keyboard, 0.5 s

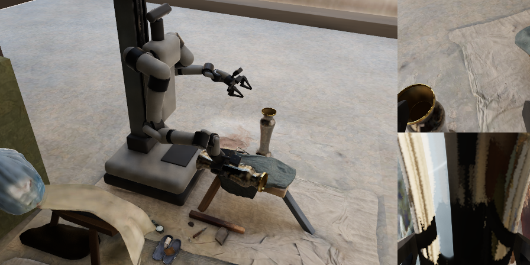R 139 1017 1194, 54 83 14, -46 43 -77, 73. L 263 914 1737, 78 36 -52, -59 13 -80, 89. Base. Camera 1372, 0 56 83, 100 0 0

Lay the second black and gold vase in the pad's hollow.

R> d25 r3 w60 q2 x40 L> a4 r37 s1 k4 q1 j1
